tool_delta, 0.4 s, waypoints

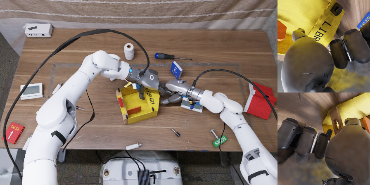R 99 987 440, -67 71 -21, 30 1 -95, 42, tips -37 -140 235, -36 -189 235, -14 -149 134, 6 -152 126, 27 -156 120. L 59 948 440, 2 100 3, 95 -3 30, 79, tips -52 124 235, -55 214 234, -9 137 133, 10 139 129, 36 142 125. Camera 1037, 0 90 43, 100 0 0

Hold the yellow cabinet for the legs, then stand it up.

R501500508500500500499i500500500 L500500500500500500502t500500500i500500500
